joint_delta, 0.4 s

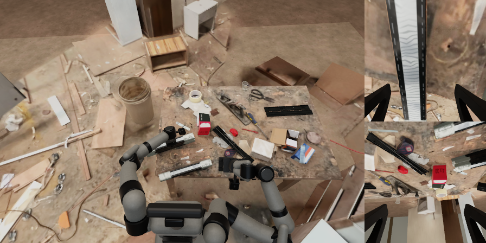R joints 49 79 110 -140 24 -66 -92, 274 -251 378, 54 2 -84, 1 100 3, 89. L joints -54 16 -61 -74 -7 63 -62, 520 82 120, 1 0 -100, -94 -34 -1, 75. Camera -117 -41 1350, 55 3 -84, 2 -100 -2

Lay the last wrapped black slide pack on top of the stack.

L539522475358541618567501
